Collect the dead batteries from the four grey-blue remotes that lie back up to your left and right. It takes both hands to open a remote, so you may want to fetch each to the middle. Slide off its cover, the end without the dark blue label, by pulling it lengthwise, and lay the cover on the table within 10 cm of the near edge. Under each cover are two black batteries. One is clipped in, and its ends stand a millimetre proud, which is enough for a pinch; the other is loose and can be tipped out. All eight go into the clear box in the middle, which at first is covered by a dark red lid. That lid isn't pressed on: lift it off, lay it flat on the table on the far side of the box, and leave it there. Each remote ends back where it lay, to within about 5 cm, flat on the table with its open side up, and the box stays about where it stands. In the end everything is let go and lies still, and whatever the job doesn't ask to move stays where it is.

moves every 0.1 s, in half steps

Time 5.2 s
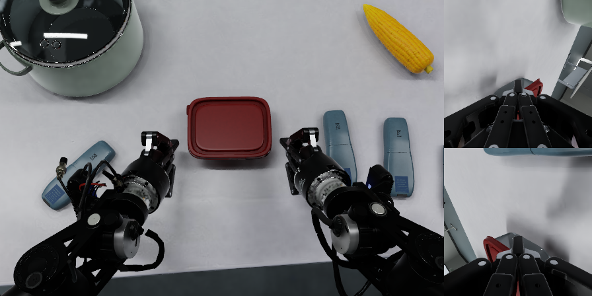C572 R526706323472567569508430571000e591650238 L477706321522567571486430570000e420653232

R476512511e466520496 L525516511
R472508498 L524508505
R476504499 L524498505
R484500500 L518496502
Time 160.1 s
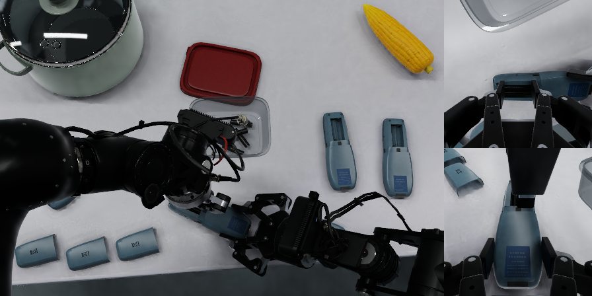C572 R501713286424557531462500407052e596637251 L485712295500600501592500462041e450599279

L494498497500498500493
L494500497498500502493
L494500497498500502493
L494500499
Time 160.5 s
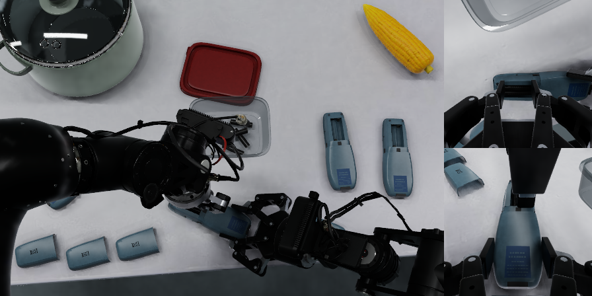C572 R501713286424557531463500407052e596637251 L485712295500600501593500462041e450599279

L494500499
L494500499
L494500499
L494500499
L494500499
L496500499
L498500500
L500494500
R504502502 L502488502
R504502502 L506472513504500499490
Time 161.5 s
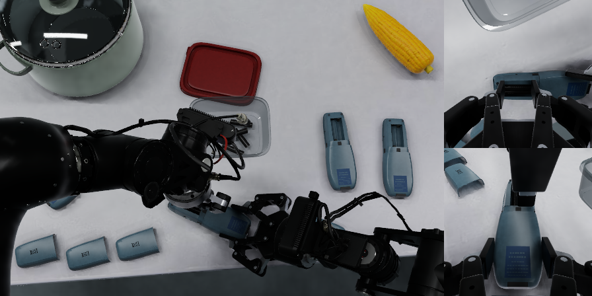C572 R500713286424557531463500407052e596637251 L486710295500600500593500462041e450597279

R504502502 L509458525511500495490
L519448553521498491504
L525444574530498488500
L528460578532498486490
